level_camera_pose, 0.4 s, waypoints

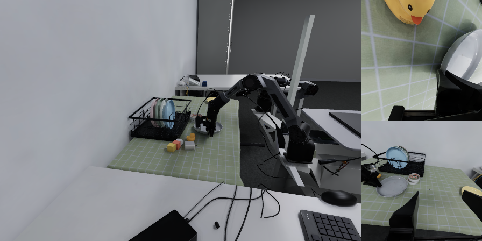R 385 380 1406, -91 37 17, 14 -10 98, 100. L 173 558 1130, 4 89 46, 5 -46 89, 6. Camera 576, 0 39 92, 100 0 0
R596595601409537517514490598100 L543639533504589546505454589006

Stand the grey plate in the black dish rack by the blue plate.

R586583596418557507501489599090 L541624533502589545505455589000
